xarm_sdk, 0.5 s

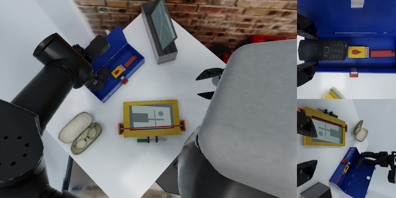R 169 -155 193, 57 60 -55, 73 -69 1, 51. L 498 91 97, 0 -7 -100, -100 0 0, 48. Camera 183 100 854, 13 -14 -98, -72 -69 0
right.set_servo_cartesian([169.0, -155.2, 193.4, 179.3, -56.3, 47.3])
right.set_gripper_position(470)
left.set_servo_cartesian([497.7, 91.1, 96.9, 179.8, -4.3, -90.1])
left.set_gripper_position(440)

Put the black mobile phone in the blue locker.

right.set_servo_cartesian([169.0, -155.1, 193.5, 179.3, -56.4, 47.2])
right.set_gripper_position(482)
left.set_servo_cartesian([491.6, 90.3, 65.6, 179.8, -4.2, -89.6])
left.set_gripper_position(45)
